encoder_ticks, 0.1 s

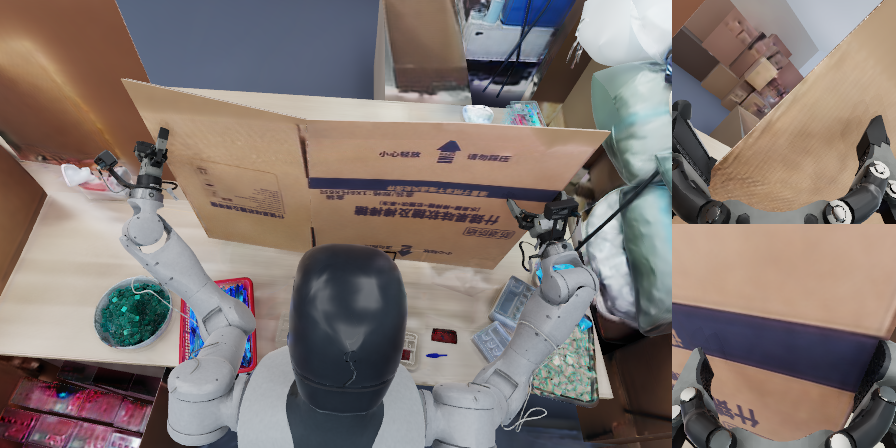R joints -61 -58 122 -96 -41 -35 40, 545 -472 492, 96 25 14, 25 -97 3, 121. L joints 39 -87 -134 -92 38 -10 -47, 597 485 570, 93 0 37, -29 -62 73, 121. Camera -104 4 1348, 52 2 -85, 7 -100 2
1349,1389,3435,953,1579,1650,2505,121,2489,1053,526,1005,2479,1933,1511,121

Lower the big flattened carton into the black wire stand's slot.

1338,1375,3428,952,1572,1625,2482,121,2502,1043,531,1011,2468,1912,1508,121
